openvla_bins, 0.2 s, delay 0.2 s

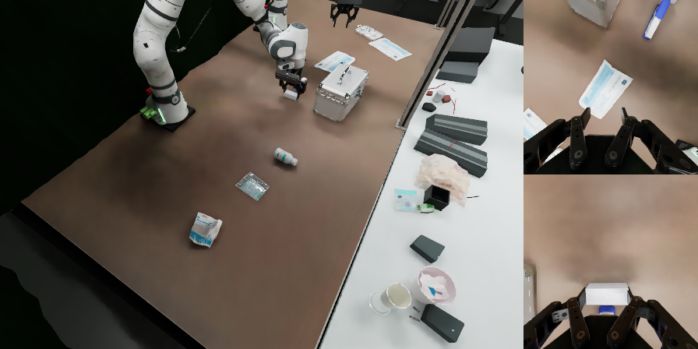R 157 -423 1352, -1 58 81, -87 -41 28, 75. L 426 -807 1376, -1 58 81, -99 -13 9, 62. Camera 868, 1 -58 -81

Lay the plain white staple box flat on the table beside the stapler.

128 128 128 128 128 128 101 128 128 128 128 128 128 182
